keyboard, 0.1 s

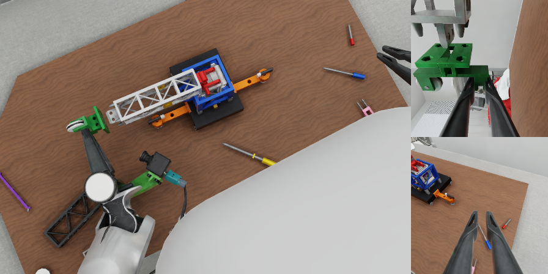R 251 642 228, -71 37 59, 64 1 77, 10. L -170 721 128, -42 0 91, 0 100 0, 12. Camera 817, 0 99 17, 100 0 0

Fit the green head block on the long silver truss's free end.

L> d1 w1 e1 x12
